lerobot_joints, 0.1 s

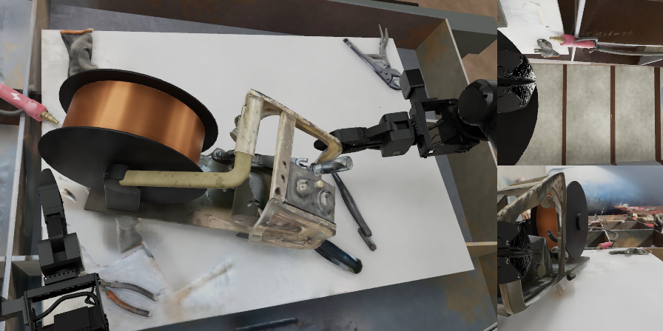R joints -68 -32 67 -35 -74 76 68, 492 -154 179, -1 94 -35, 0 -35 -94, 0. L joints 8 47 -46 -118 144 -62 -34, 440 318 138, 97 23 -5, 5 0 100, 0. Camera 166 195 850, 37 -27 -89, -9 -96 26
{"right_j1.pos": -67.9, "right_j2.pos": -32.1, "right_j3.pos": 67.0, "right_j4.pos": -34.9, "right_j5.pos": -73.5, "right_j6.pos": 75.8, "right_j7.pos": 68.1, "right_grip.pos": 0, "left_j1.pos": 8.0, "left_j2.pos": 47.4, "left_j3.pos": -45.5, "left_j4.pos": -118.2, "left_j5.pos": 143.9, "left_j6.pos": -62.1, "left_j7.pos": -33.9, "left_grip.pos": 0}

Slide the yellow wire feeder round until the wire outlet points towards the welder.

{"right_j1.pos": -67.5, "right_j2.pos": -32.7, "right_j3.pos": 66.1, "right_j4.pos": -35.7, "right_j5.pos": -74.4, "right_j6.pos": 75.3, "right_j7.pos": 66.7, "right_grip.pos": 0, "left_j1.pos": 5.0, "left_j2.pos": 40.8, "left_j3.pos": -47.9, "left_j4.pos": -117.2, "left_j5.pos": 141.4, "left_j6.pos": -70.3, "left_j7.pos": -32.3, "left_grip.pos": 0}
